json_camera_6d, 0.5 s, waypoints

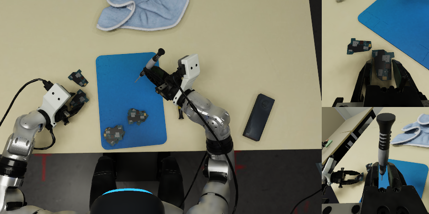R -30 -98 717, -71 -62 33, 66 -42 63, 14. L -250 -21 820, 48 -42 77, 71 70 -6, 35. Camera 855, 9 -18 -98
{"right": {"position": [-0.030, -0.098, 0.717], "rotation": [0.244, -0.665, -0.705, 0.655, -0.423, 0.626], "gripper": 0.014}, "left": {"position": [-0.250, -0.021, 0.820], "rotation": [0.515, -0.579, -0.633, 0.710, 0.701, -0.064], "gripper": 0.035}}

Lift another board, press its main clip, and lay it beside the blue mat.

{"right": {"position": [-0.029, -0.098, 0.717], "rotation": [0.247, -0.663, -0.706, 0.661, -0.417, 0.623], "gripper": 0.000}, "left": {"position": [-0.258, -0.014, 0.841], "rotation": [0.514, -0.601, -0.612, 0.719, 0.691, -0.074], "gripper": 0.019}}
